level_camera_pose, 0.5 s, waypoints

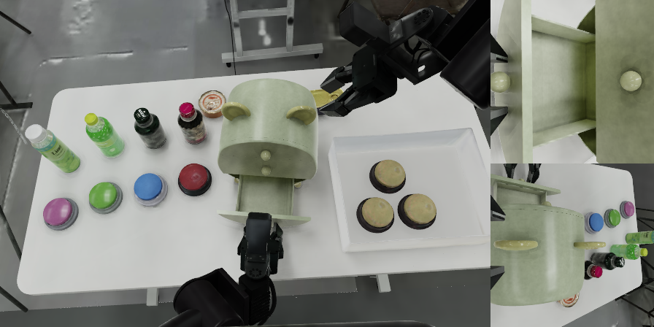R 120 594 412, -64 76 7, 11 0 99, 44. L -9 861 241, 9 65 76, 99 0 -11, 44. Camera 909, -5 90 43, 100 6 0
R530648353436576507511500599044 L498715310509565576599500489044

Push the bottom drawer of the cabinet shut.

R530648353436576507511500599045 L499715332508564576599500489043
